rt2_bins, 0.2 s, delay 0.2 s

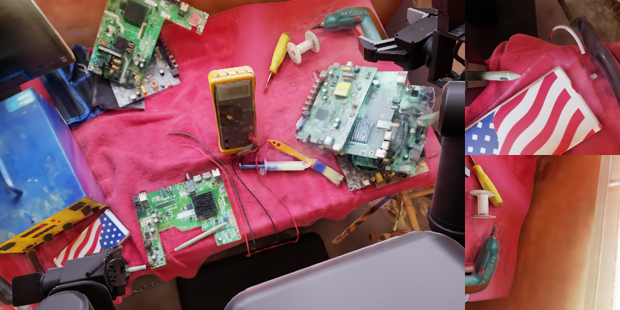R 467 -329 178, 81 22 -55, 27 -96 0, 107. L 170 276 15, 0 0 -100, 100 -10 0, 10. Camera 149 50 776, 25 -7 -97, -28 -96 0

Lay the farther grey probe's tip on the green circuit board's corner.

0 128 128 128 128 128 128 0 128 128 128 128 128 128 255
